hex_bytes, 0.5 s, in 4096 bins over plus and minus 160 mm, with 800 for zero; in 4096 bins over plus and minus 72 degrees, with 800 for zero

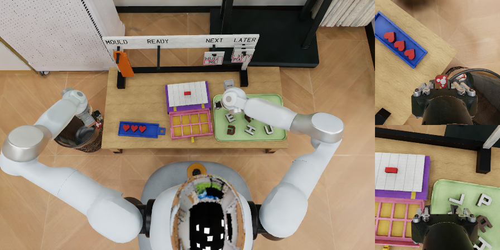R 168 1276 495, -4 96 27, 99 0 16, 51. L -460 1285 400, 1 100 0, -80 1 -60, 33. Camera 1584, -1 96 29, 100 1 0

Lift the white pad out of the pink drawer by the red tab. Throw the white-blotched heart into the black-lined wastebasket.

49BCF675B8147C27C17D2548B5F7FD801800802C7F
